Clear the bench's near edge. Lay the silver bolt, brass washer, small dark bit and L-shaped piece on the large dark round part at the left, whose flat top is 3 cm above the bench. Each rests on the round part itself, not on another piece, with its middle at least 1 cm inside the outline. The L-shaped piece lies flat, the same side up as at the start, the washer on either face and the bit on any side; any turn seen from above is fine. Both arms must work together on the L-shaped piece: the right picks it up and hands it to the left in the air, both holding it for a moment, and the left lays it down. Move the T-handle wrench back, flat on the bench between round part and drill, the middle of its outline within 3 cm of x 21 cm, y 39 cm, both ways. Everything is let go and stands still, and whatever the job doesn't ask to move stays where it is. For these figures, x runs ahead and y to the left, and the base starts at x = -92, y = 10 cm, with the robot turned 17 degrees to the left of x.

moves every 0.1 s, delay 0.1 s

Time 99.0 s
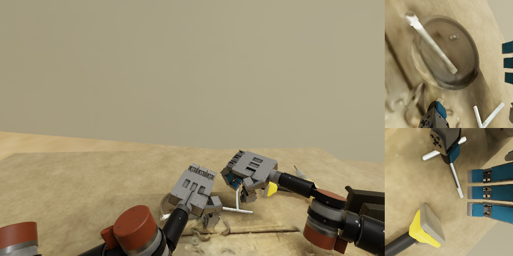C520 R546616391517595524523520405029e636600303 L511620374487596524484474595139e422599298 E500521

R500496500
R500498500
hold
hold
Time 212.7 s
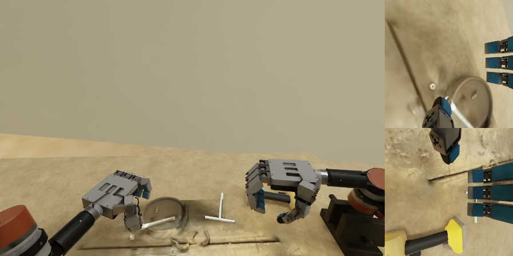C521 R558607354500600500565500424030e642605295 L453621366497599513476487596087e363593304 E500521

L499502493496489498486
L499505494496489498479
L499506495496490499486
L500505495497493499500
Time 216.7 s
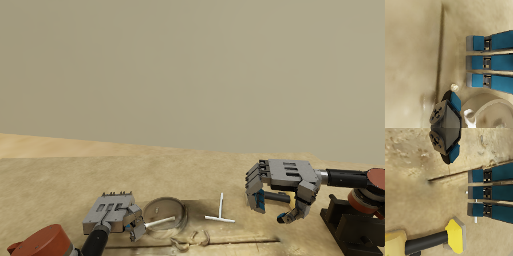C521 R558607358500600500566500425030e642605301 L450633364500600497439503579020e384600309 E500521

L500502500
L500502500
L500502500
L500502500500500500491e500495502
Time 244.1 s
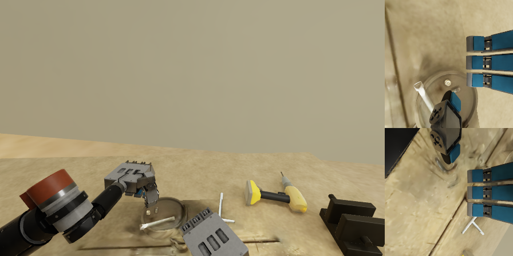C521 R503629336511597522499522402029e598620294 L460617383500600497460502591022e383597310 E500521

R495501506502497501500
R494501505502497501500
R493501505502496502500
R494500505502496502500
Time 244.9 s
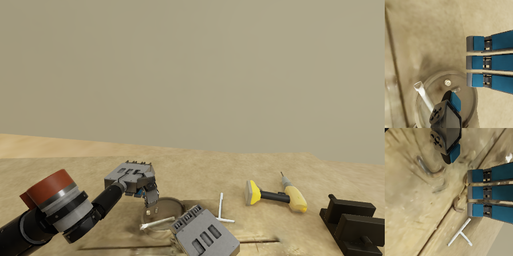C521 R496629340504596527509527404029e602618297 L460617383500600497460502591022e383597310 E500521

R496500503501498501500
R496500503501498501500
R497501503501498500500
R497500502
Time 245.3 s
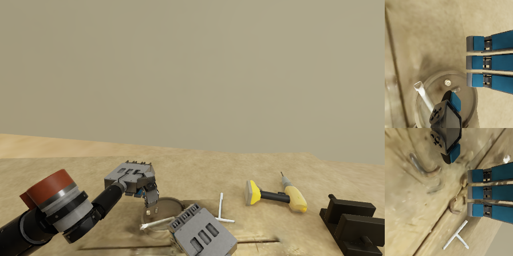C521 R495630342502596528511528405029e603617297 L460617383500600497460502591022e383597310 E500521

R499501501e500504496
R500502500e501506495
R500503500
R500503500
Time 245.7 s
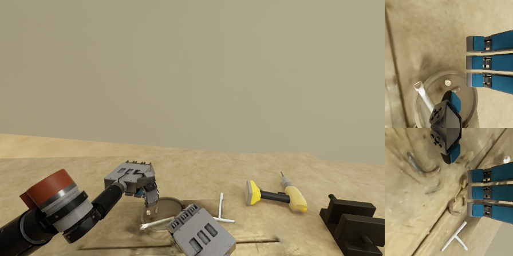C521 R494630342502596529512528405029e603618296 L460617383500600497460502591022e383597310 E500521

R500503500
R500502500
R500502500
R500502500
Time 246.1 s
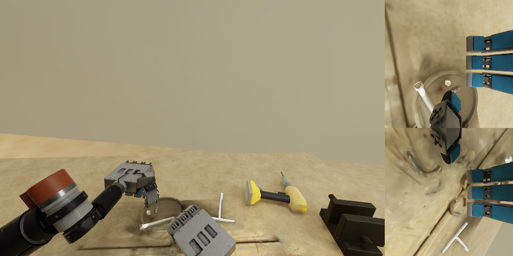C521 R494631342502596529512528405029e603619296 L460617383500600497460502591022e383597310 E500521

R500502500
hold
R500502500
R500502500
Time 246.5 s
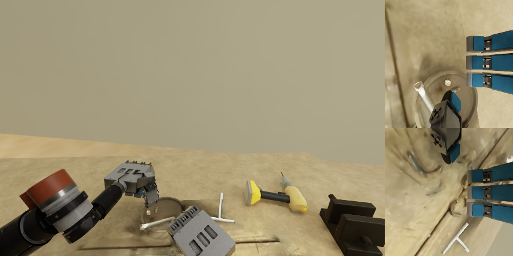C521 R494632342502596529512528405029e603619296 L460617383500600497460502591022e383597310 E500521

R500502500
R500502500
hold
hold
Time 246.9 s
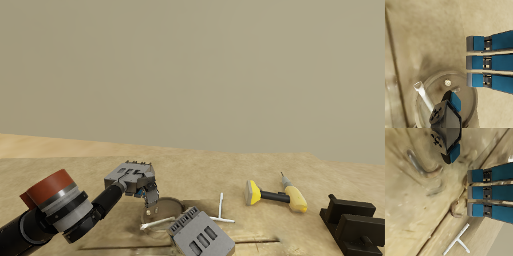C521 R494633342502596529512528405029e603619296 L460617383500600497460502591022e383597310 E500521

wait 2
R504501501501500501500
R508501503
R510501504
R511500503
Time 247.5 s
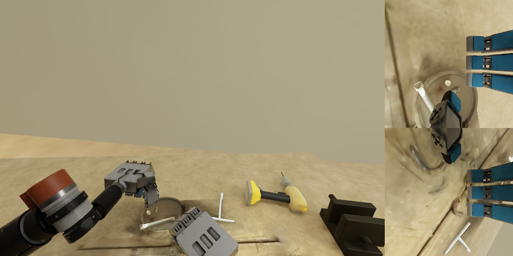C521 R496633343501596529512529405029e606620296 L460617383500600497460502591022e383597310 E500521

R511500503
R510500503
R511500502500502500500
R511500502
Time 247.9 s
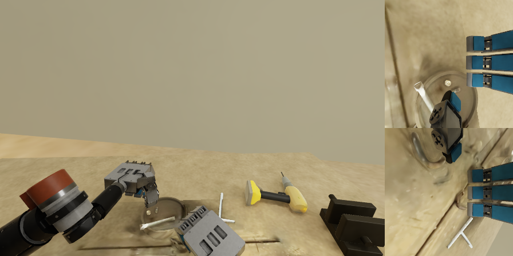C521 R500633344501596530511529405029e610620296 L460617383500600497460502591022e383597310 E500521

R510500501500502500500
R511500502
R510500501500502500500
R511500501
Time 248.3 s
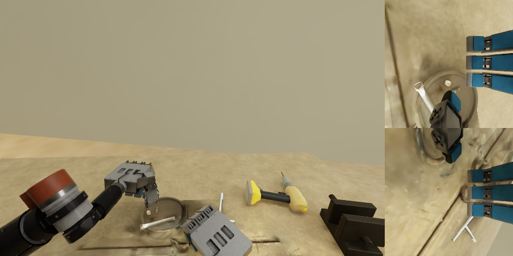C521 R505633344502596530509529405029e613621295 L460617383500600497460502591022e383597310 E500521

R510500499
R511500500
R511500500500502500500
R511500500e506505494
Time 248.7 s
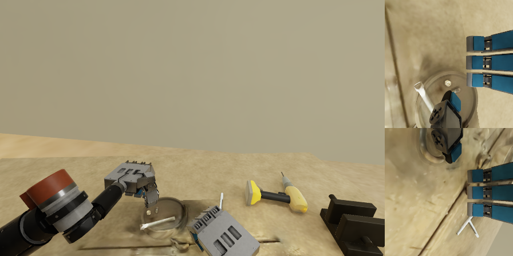C521 R509633344502595530507529405029e616622294 L460617383500600497460502591022e383597310 E500521

R510500500
R510500500
R505493501
R500486501
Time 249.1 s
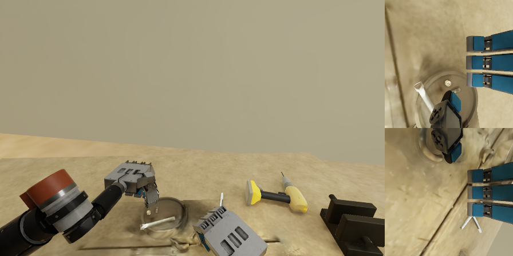C521 R513633344503596530506529405029e619623292 L460617383500600497460502591022e383597310 E500521

R499490495496500500500e495502498
R501497491493499500500e497504496
R501500490492499501500
R501500493494499500500
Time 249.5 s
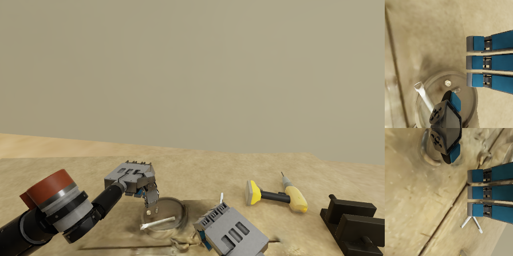C521 R514630342503597523507523403029e618623292 L460617383500600497460502591022e383597310 E500521

R500499493495498500500
R501499494495499500500
R501499494495499500500e497504496
R500499494496499500500e497505495
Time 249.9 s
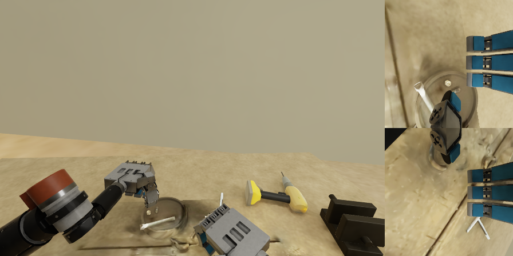C521 R514630339503599515509515402029e618622293 L460617383500600497460502591022e383597310 E500521

R500500495496499500500
R500499496496499500500
R501499497
R501499497498500500500e497504495
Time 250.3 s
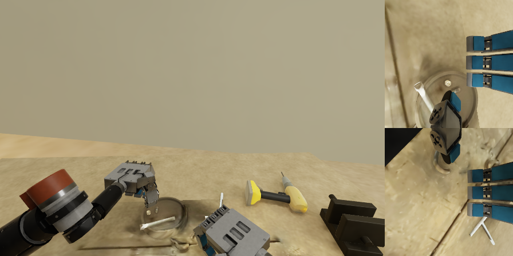C521 R514630337503600509510509401029e618623292 L460617383500600497460502591022e383597310 E500521

R501500497497500500500e496505495
R499500496497499501500
R500499497498499500500
R501499498
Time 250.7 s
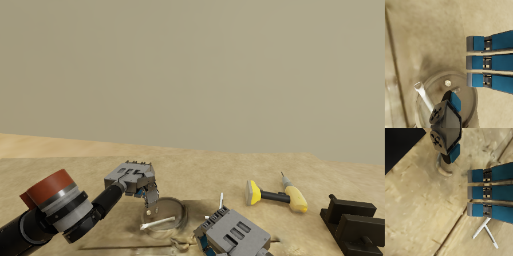C521 R514631336503600506511506401029e617624291 L460617383500600497460502591022e383597310 E500521

R500499498498500500500e496504495
R500500498e496505494
R499500497498499500500
R500500498498499500500
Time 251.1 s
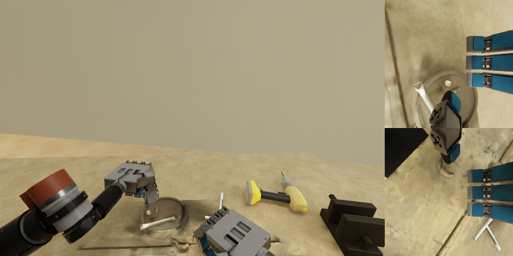C521 R515631335503600503511503401029e616625290 L460617383500600497460502591022e383597310 E500521

R501499498498500500500
R501499498498500500500e496504495
R500499498e496505494
R499500497498500501500
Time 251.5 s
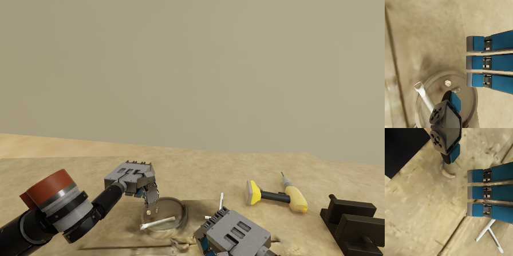C521 R515631334504600501512500401029e616626289 L460617383500600497460502591022e383597310 E500521

R500500497498499500500
hold
Re497502497
Re497503497
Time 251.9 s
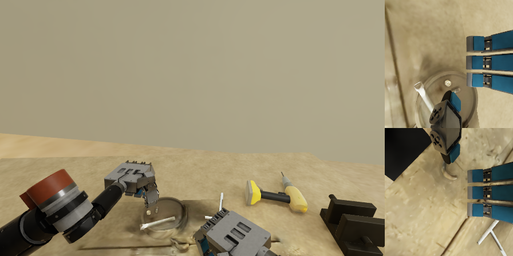C521 R515631333504600499513499401029e616626289 L460617383500600497460502591022e383597310 E500521

hold
hold
hold
hold
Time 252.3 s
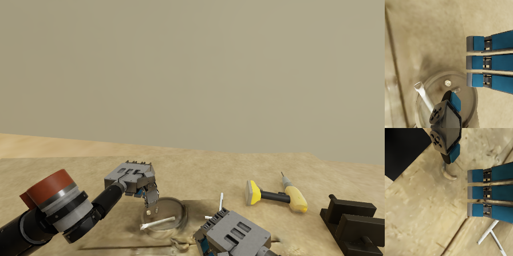C521 R515631333503600499513498401029e615627289 L460617383500600497460502591022e383597310 E500521

hold
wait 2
R499499501e499499501
R497497503501499501500e500498502
R494494504502497502500e503497503
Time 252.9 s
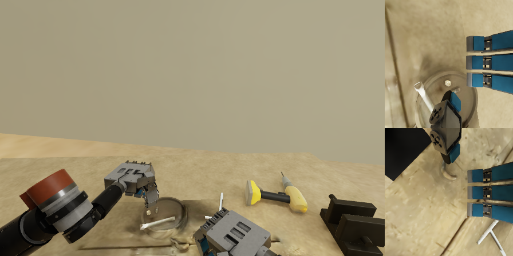C521 R514630333503600499513499401029e615626289 L460617383500600497460502591022e383597310 E500521

R491493506503496503500e504495505
R489492507504494503500e505494506
R488492508504493503500e506493507
R487491507504492504500e508491508
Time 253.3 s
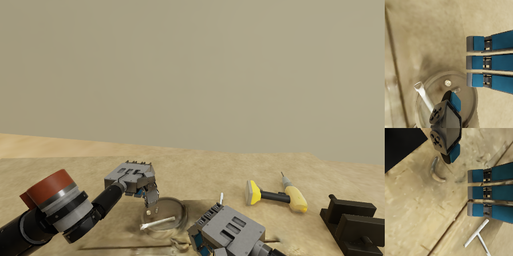C521 R510627335498600504521504402030e617624291 L460617383500600497460502591022e383597310 E500521

R488491506505490503500e509490509
R490493505505489502500e509490509
R491494504504488502500e510489509
R494496502503487501500e510488509
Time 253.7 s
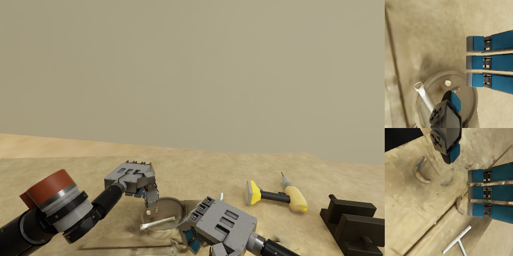C521 R504624337492599509536512408030e621621294 L460617383500600497460502591022e383597310 E500521

R497499501503487499500e510488509
R501501499502487499500e510487509
R504503497501487498500e511487508
R509506498500487496500e509487508
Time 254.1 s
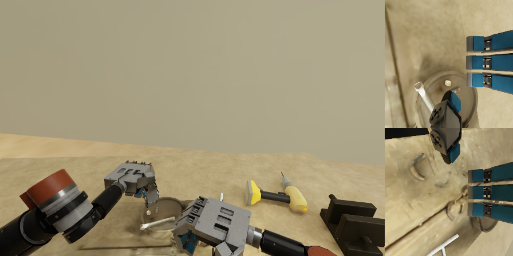C521 R503624336490599510555514418030e625616298 L460617383500600497460502591022e383597310 E500521

R511507497499488495500e509487507
R515508498499489495500e509487507
R516508496498489495500e509489505
R517508495497491495500e507490505
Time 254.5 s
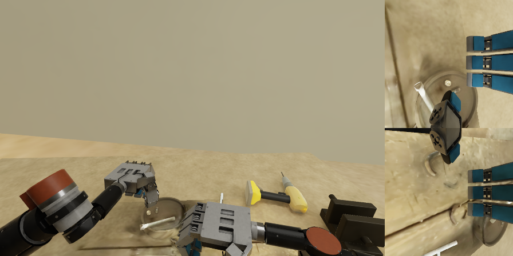C521 R508627333495600506570508429030e629610301 L460617383500600497460502591022e383597310 E500521

R518507497498492495500e507490504
R517506498498493495500e506491504
R514504499498495496500e504493503
R511503499499497497500e503495502
